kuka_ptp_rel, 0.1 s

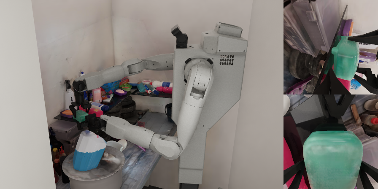R joints -79 -18 90 55 8 7 82, 744 -42 321, -1 -1 -100, 70 71 -1, 89. L joints 13 6 -12 -92 106 30 -35, 690 21 297, 68 -64 -34, 25 -23 94, 0. Torso joints -65. Base. Camera 154 1581 1077, 10 -93 -34, -99 -11 0

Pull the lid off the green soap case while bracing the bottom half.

R: PTP_REL {A1 0.00, A2 0.09, A3 0.00, A4 -0.17, A5 0.00, A6 0.03, A7 0.00}
R: GRIP(83.9)
L: PTP_REL {A1 0.30, A2 -0.16, A3 -0.16, A4 0.48, A5 -0.24, A6 0.00, A7 0.30}
